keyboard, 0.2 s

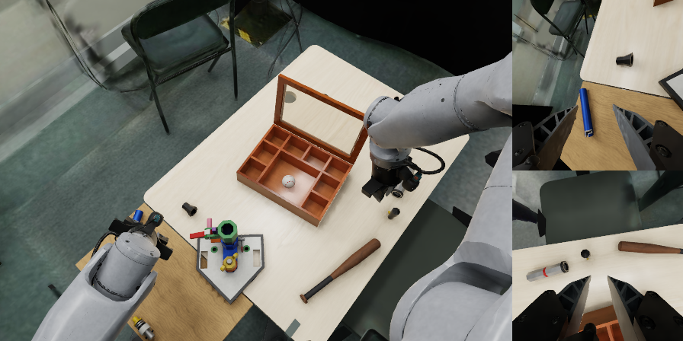R 309 790 353, 17 96 -20, -77 1 -63, 24. L -265 819 275, -18 81 55, 83 43 -36, 52. Camera 902, 0 88 47, 100 0 0

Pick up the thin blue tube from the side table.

R> d17 f3 s1 q2 L> a6 r1 w4 k2 q2 l2 z2
